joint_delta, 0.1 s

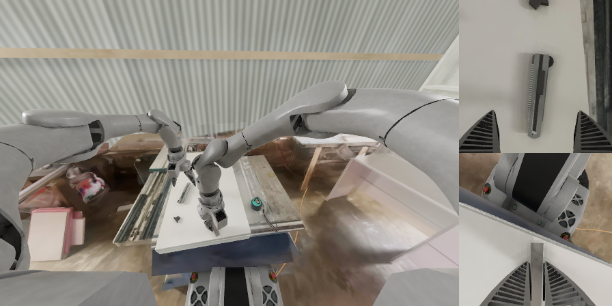R joints 28 -1 -122 -95 -12 25 54, 197 91 78, 1 0 -100, -51 86 -1, 18. L joints -17 43 102 -63 33 -64 -51, 418 279 113, 4 1 -100, -1 100 1, 108. Base. Camera -114 24 674, 84 0 -55, 0 -100 0

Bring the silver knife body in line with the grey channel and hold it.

R498502504502503500500494 L506473492552547457550499 B500500500
